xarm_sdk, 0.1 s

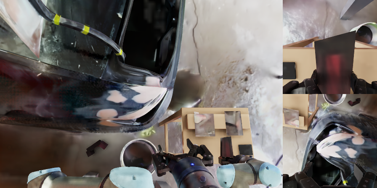R 349 -92 1398, 46 15 -88, -30 95 0, 80. L 327 -447 977, 11 1 -99, -13 99 0, 60. Camera 339 38 2003, 23 -3 -97, 12 -99 6
right.set_servo_cartesian([348.6, -91.5, 1398.1, 179.9, 28.8, -162.6])
right.set_gripper_position(779)
left.set_servo_cartesian([327.3, -447.4, 976.5, 180.0, 6.2, -172.5])
left.set_gripper_position(583)

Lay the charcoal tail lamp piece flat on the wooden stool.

right.set_servo_cartesian([348.5, -91.6, 1397.8, 179.9, 28.9, -162.7])
right.set_gripper_position(770)
left.set_servo_cartesian([331.0, -489.6, 947.9, 179.5, 6.2, -175.8])
left.set_gripper_position(200)
